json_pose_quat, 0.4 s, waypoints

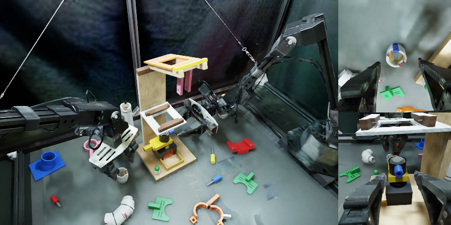R 224 -50 101, -13 99 -3, 99 13 -1, 44. L 184 143 57, 1 -1 -100, 56 -83 1, 61. Camera -225 189 633, 67 -32 -67, -42 -91 1
{"right": {"position": [0.224, -0.050, 0.101], "rotation": [0.526, -0.475, -0.537, -0.458], "gripper": 0.044}, "left": {"position": [0.184, 0.143, 0.057], "rotation": [0.004, 0.957, 0.292, 0.002], "gripper": 0.061}}

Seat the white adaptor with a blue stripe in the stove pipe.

{"right": {"position": [0.224, -0.049, 0.101], "gripper": 0.045}, "left": {"position": [0.184, 0.148, 0.033], "rotation": [-0.001, 0.955, 0.295, -0.001]}}
